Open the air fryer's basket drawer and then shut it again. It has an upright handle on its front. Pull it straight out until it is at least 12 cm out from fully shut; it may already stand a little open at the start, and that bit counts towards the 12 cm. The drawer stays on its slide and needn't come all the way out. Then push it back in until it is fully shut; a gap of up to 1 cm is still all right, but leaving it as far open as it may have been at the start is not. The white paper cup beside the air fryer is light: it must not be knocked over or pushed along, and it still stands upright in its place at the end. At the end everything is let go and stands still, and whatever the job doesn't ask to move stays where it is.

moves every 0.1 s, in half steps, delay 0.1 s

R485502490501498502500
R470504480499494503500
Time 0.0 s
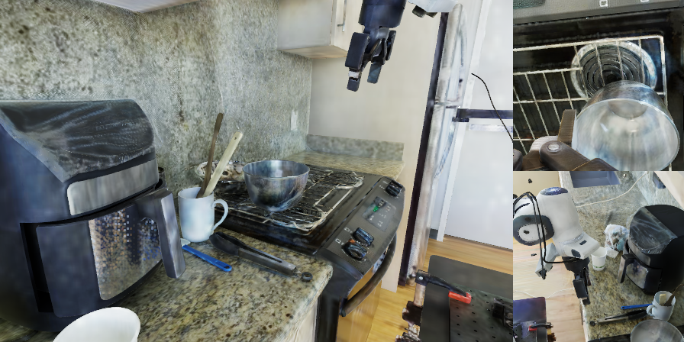C515 R555500408495595530433519428089e651437310

R445508464498490505500
R422512452498488508500
R410516447499488510500
R429514460498492508500
R429516460498492508500
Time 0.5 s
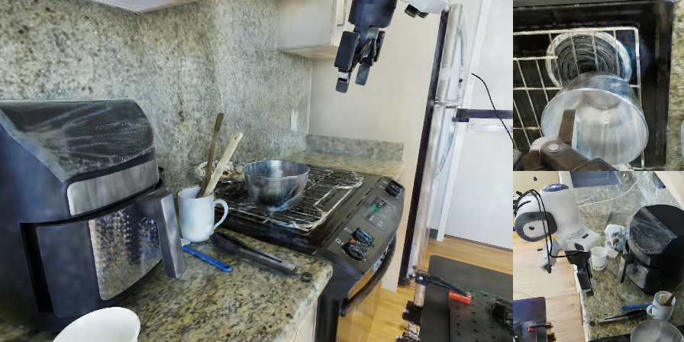C515 R546501401491595530438518424089e651436311

R423516458497492511500
R412516451497490511500
R429514460498492508500
R428514458498492508500
R422514457497492511500
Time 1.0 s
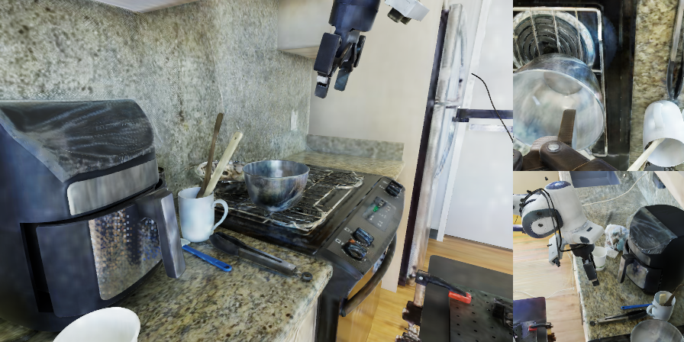C515 R534504394485595528443515419089e648434315

R411516449497490511500
R429514460498494508500
R426516459498494508500
R421514458496492509500
R408516451495490512500
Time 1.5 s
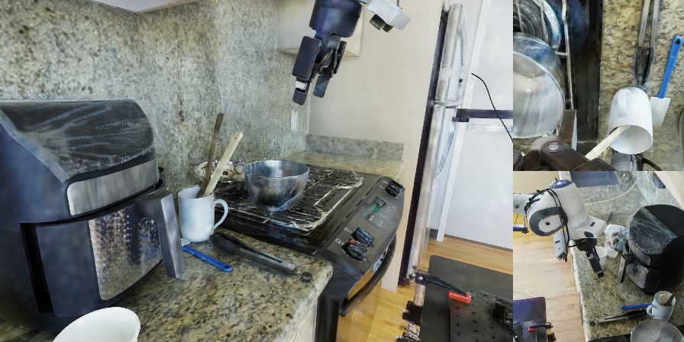C515 R522507386479594527448512416089e645432318

R424512460496492509500
R420512460495492507500
R415512459495492507500
R404514453496490509500
R421512462495492507500
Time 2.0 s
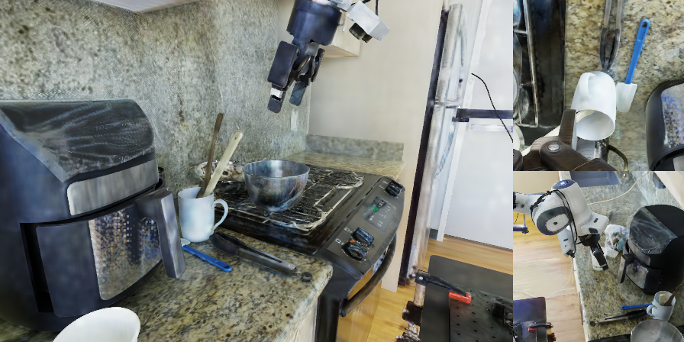C515 R510510379472593525454510412089e640430321

R418516461495492507500
R415518459496492509500
R404520453494490510500
R420516460495494507500
R418520461495492507500
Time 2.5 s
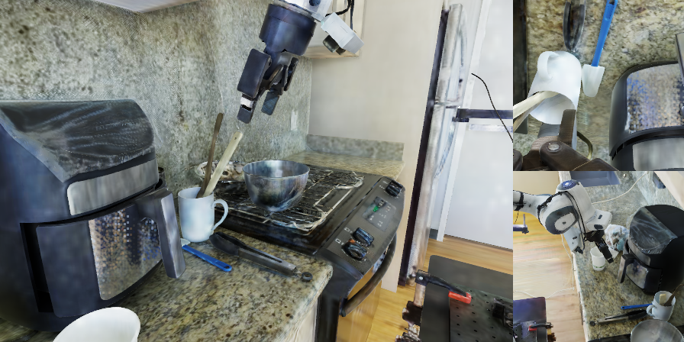C515 R498514371467592522460507409089e632428325

R412524463496492509500
R405528458494490510500
R421524467495492507500
R420530469495492507500
R423530474495492507500
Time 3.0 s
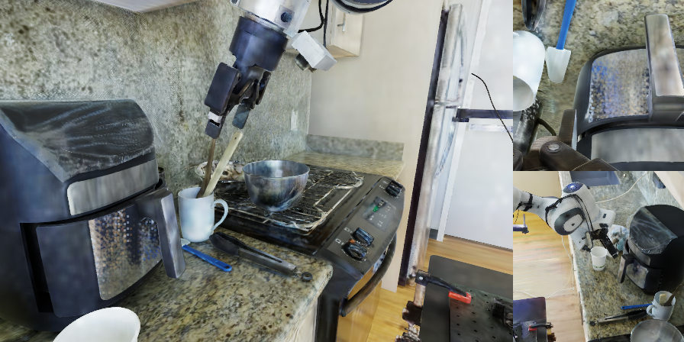C515 R486519365461590519466505406089e622426329

R423530474496492509500
R430528478497492506500
R438524480498494505500
R446520487498494505500
R457518492500494504500
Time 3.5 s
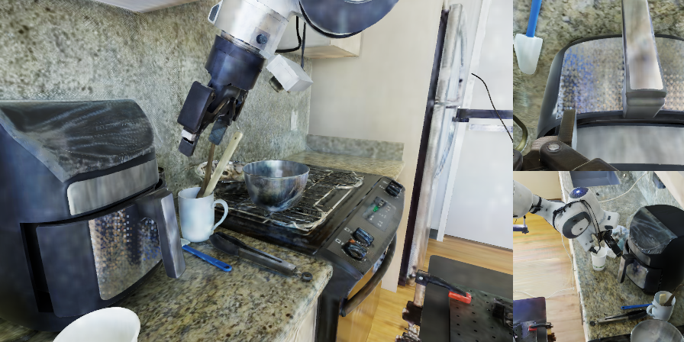C515 R476525361458589515470502405089e613426333

R463514496500496504500
R466512496500496504500
R469510497500496504500
R469510497500496504500
R469510497502494503500
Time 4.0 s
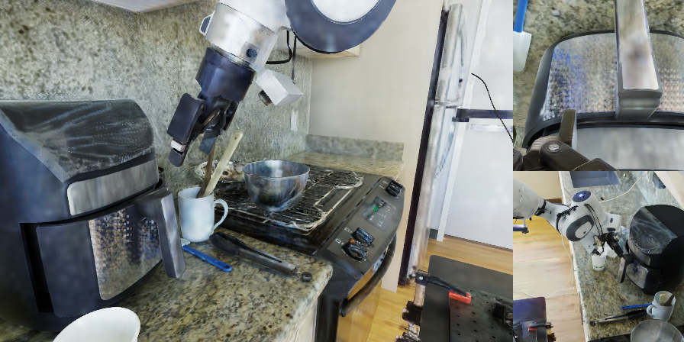C515 R473528360456589513472500404089e608427335

R473506497502496503500
R476502498
R480498497
R483496498
R483496498
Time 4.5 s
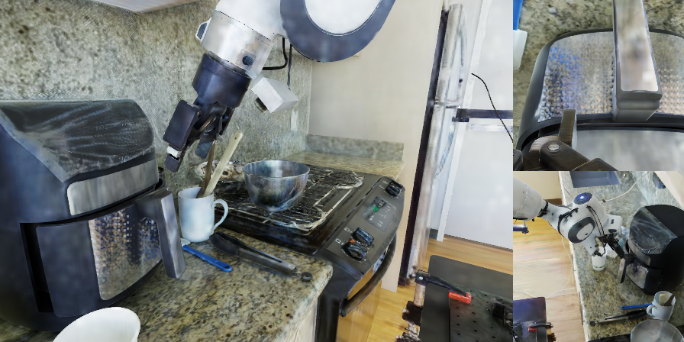C515 R471530360455589513473501404089e606427336

R483496498
R483496498
R483496498
R483496498
R486496499
R490498499
R495500498
hold
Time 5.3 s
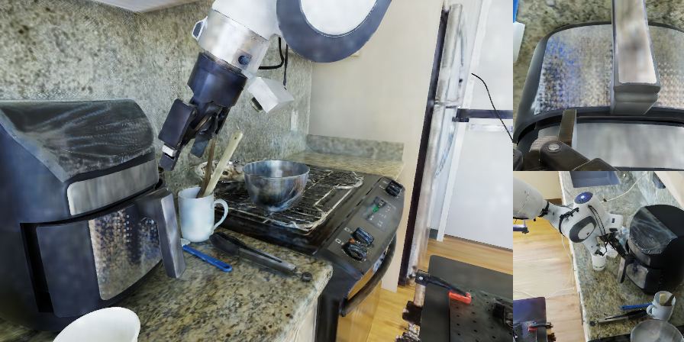C515 R469529360454588513474501403089e605427337

hold
hold
hold
R487524501
R475552500
R473556501
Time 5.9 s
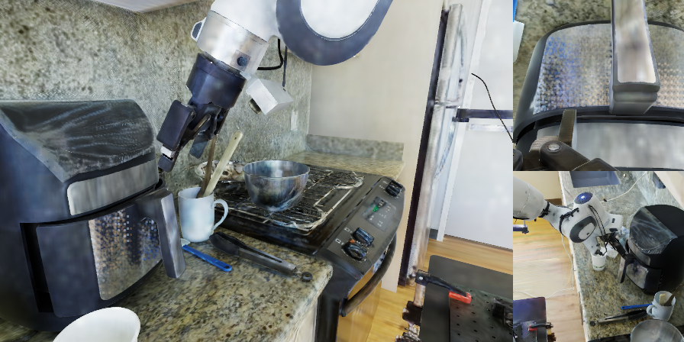C515 R469530360454588514474501404089e603428337

R468566504
R466562510
R467558514
R470548517
R475540517
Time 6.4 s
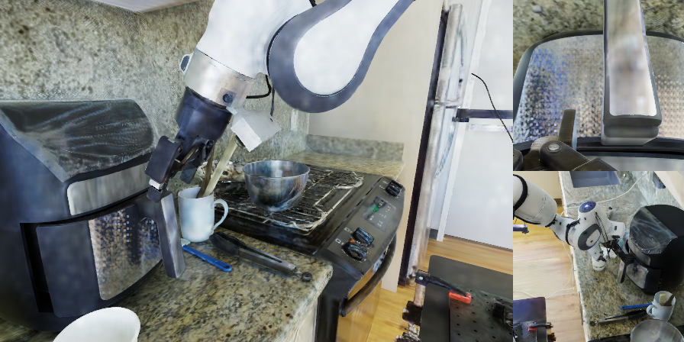C515 R464542359454588513474501403089e594430342

R478530515
R482524513
R485520511
R487516510
R489516509
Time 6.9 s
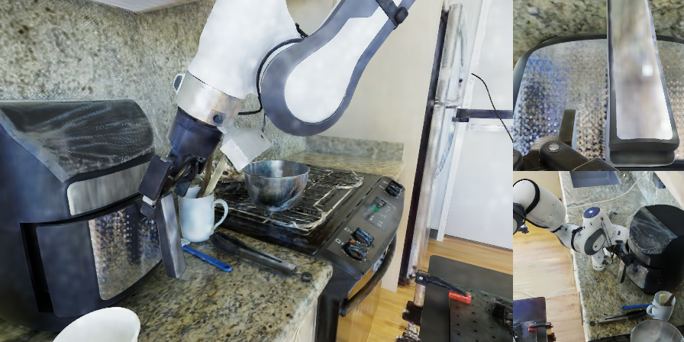C515 R461548360454588513474500404089e588433345

R488516507
R490512506500502500460
R492508507500502500460
R494504506500500500460
R497500506503500501460
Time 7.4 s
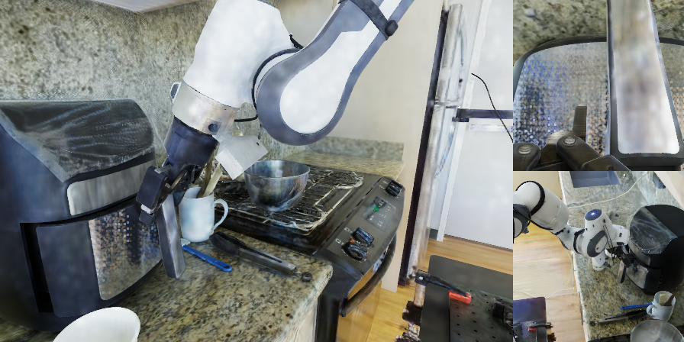C515 R459551361455588513473500404072e585434346

R498498505503500501460
R499498507503500501468
R498498501500500500478
R500500496500500500484
R500500496500500500484
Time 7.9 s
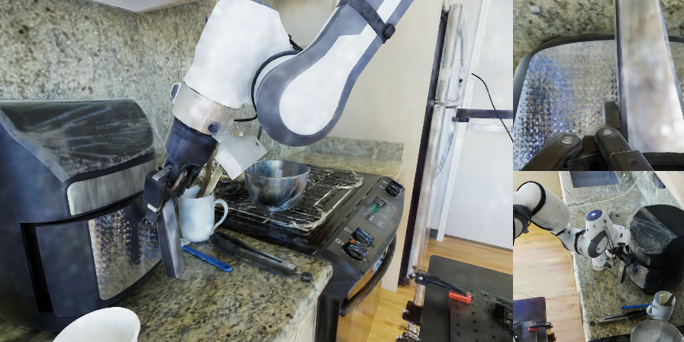C515 R459551362454588514473501404042e585435346

R500500496500500500484
R499500494
R500500496
R500500496
R500500496
R500500496
R500500496
R511500491
R521500488
R551500480
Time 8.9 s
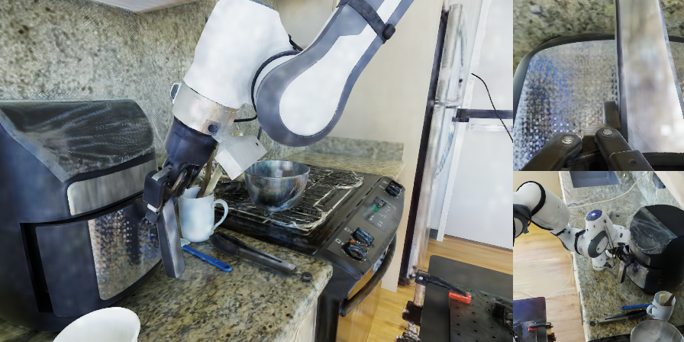C515 R459551362454588514473501404042e585434346

R579500473
R585500472
R603500467
R609498466
R601498468
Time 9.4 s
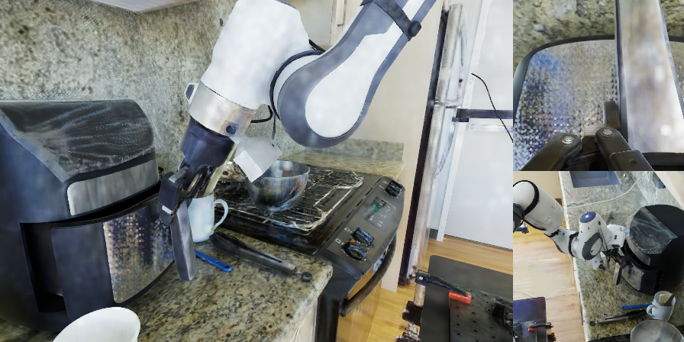C515 R466551360454588514473501404042e590432344

R597498468
R589498470
R581498472
R570498474
R562498476
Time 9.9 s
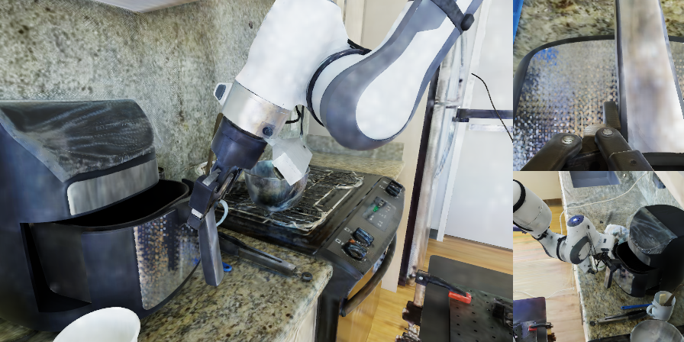C515 R478551357454588514473501404042e598429341

R554498478
R546498481
R542498481
R542498481
R544498480
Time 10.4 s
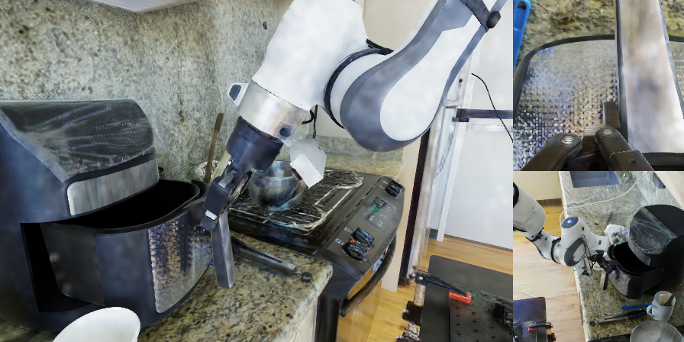C515 R483551356454588514473501404042e602428339

R544498480
R539498483
R532498484
R528496484
R524496486
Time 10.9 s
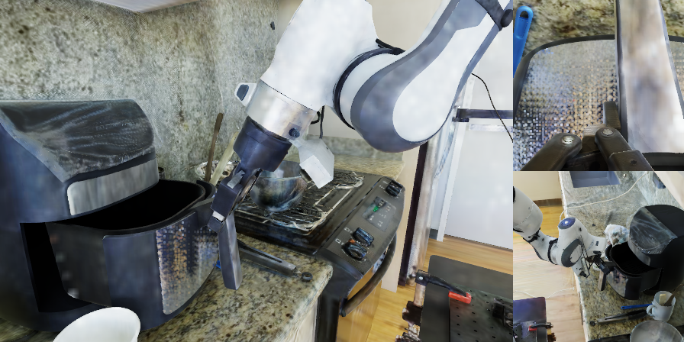C515 R486551356454588514473501404042e604428339

R524496486
R524496486
R523496487
R522496485
R496496493
R470496501
R442496508
R414496514
R410496516
R400498518
R398498519
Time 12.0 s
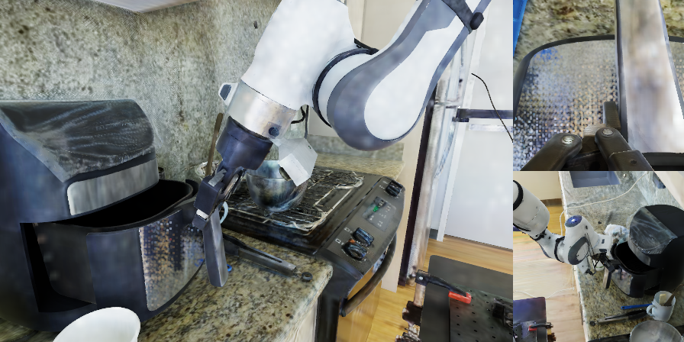C515 R478551357454588514473501404042e598429341

R407498518
R413498517
R423498514
R433498512
R447498507
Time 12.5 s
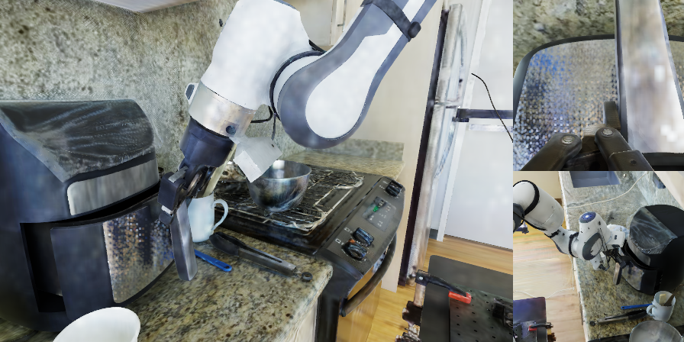C515 R464551361454588514473501404042e588433345

R456498507
R464500505
R467500503
R470500503
R476500502
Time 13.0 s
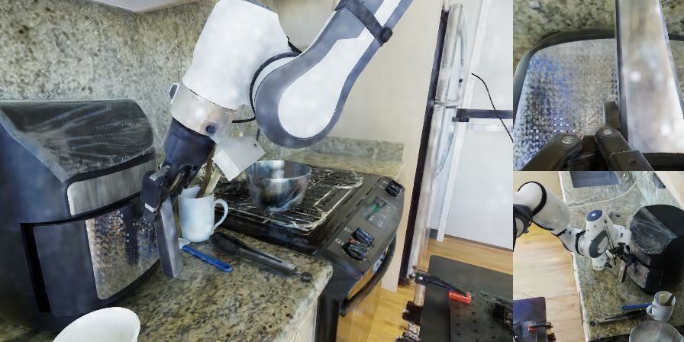C515 R457551363454587514473501404042e584435346

R478500501
R478500501
R479500500
R486500499
R486500499
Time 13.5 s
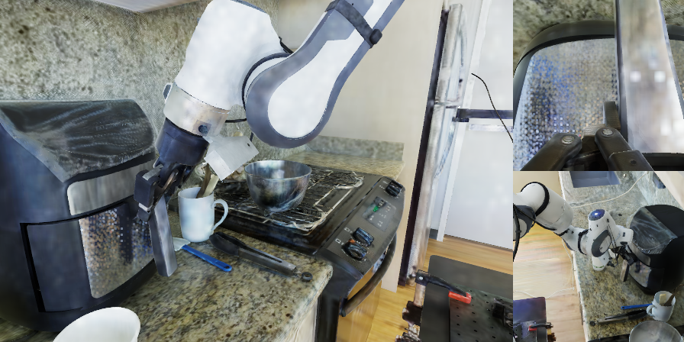C515 R455551363453587514473501404042e582436347

R486500499
R486500499
R486500499
R486500499
R486500499
R486500499
R495500496498498497540
R506500494498498497540
R511488491498498497540
R520476498500500496537
R539442501501500497528
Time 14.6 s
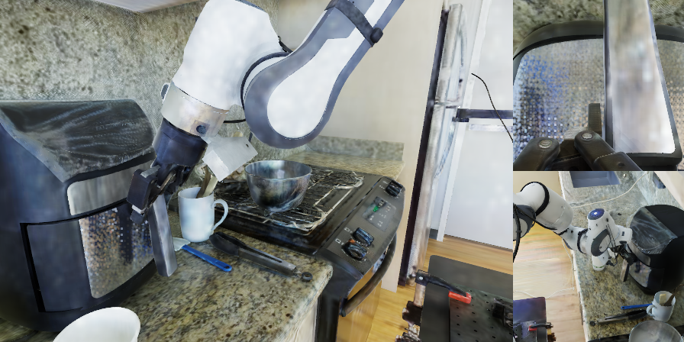C515 R454551361453587513473500404066e583436346

R559408503502500496519
R582384502503500494510
R598372502505498493500
R590406504505498493500
R576446508505498493500
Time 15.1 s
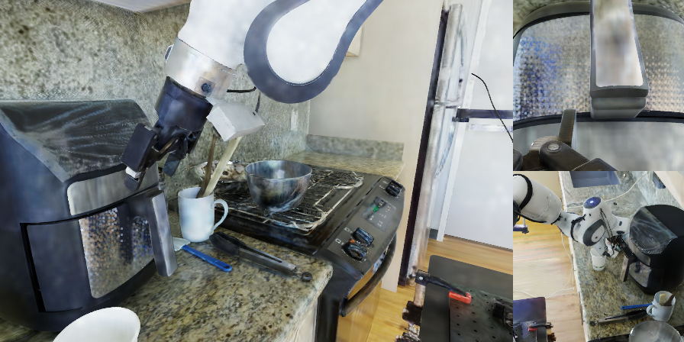C515 R458535358452587512472498404089e592431342

R560484512504498491500
R546504513502498492500
R537510516502498492500
R532506516502496492500
R529502515503496494500
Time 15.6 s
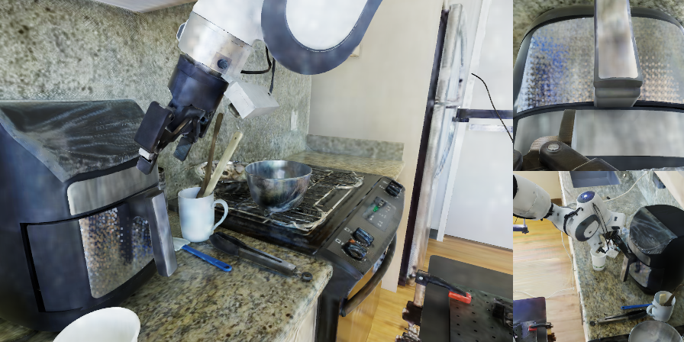C515 R463530358452587513472499404089e599429339

R528500514503496494500
R528500514502498495500
R528500514502498495500
R528500514502498495500
R528500514503498494500
R528500514503498494500
R527498512502498495500
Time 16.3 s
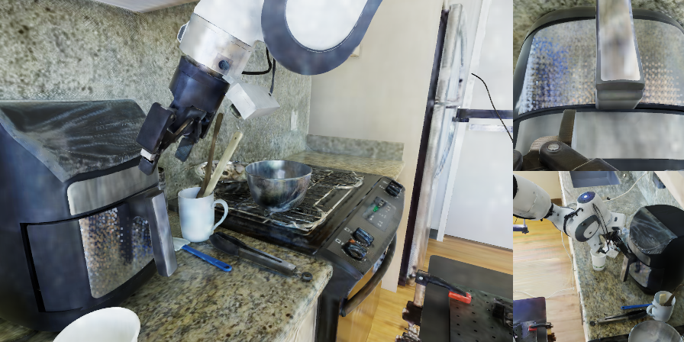C515 R463530358452587513472499404089e599429339

R524498510502498495500
R523496508502498495500
R523496508503498494500
R523498508503498494500
R523496508502498496500
